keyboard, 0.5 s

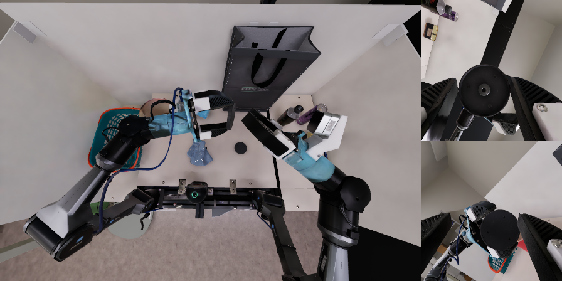R 94 246 131, -76 -12 64, 36 75 56, 93. L 44 288 156, 98 0 20, -7 -93 35, 72. Camera 690, 0 96 28, 100 0 0

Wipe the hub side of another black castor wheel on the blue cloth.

R> d1 w1 L> a1 w1 x16
